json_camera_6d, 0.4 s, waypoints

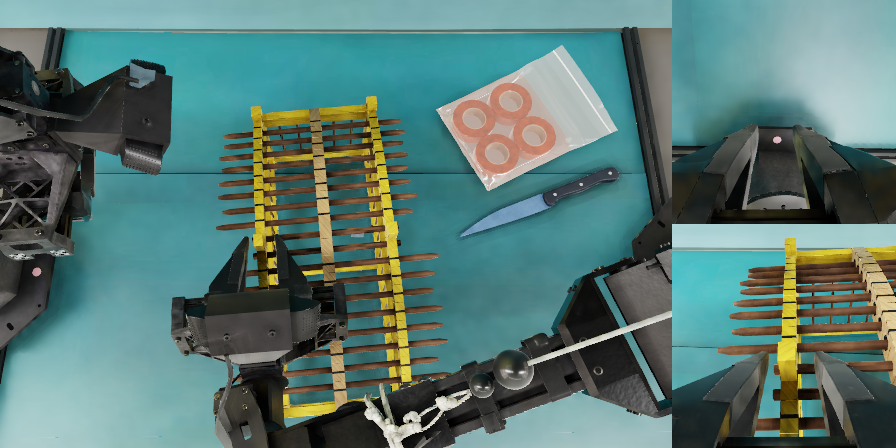R -73 22 524, -10 -81 58, 99 -8 6, 25. L -230 -21 496, 2 38 92, 9 92 -38, 19. Camera 694, -1 -29 -96
{"right": {"position": [-0.073, 0.022, 0.524], "rotation": [0.004, -0.588, -0.809, 0.995, -0.080, 0.062], "gripper": 0.025}, "left": {"position": [-0.230, -0.021, 0.496], "rotation": [0.995, -0.094, 0.019, 0.094, 0.918, -0.385], "gripper": 0.019}}

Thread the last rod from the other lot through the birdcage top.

{"right": {"position": [-0.050, 0.034, 0.463], "rotation": [-0.031, -0.579, -0.815, 0.996, -0.081, 0.020], "gripper": 0.030}, "left": {"position": [-0.245, -0.023, 0.498], "rotation": [0.995, -0.094, 0.028, 0.098, 0.918, -0.384], "gripper": 0.020}}
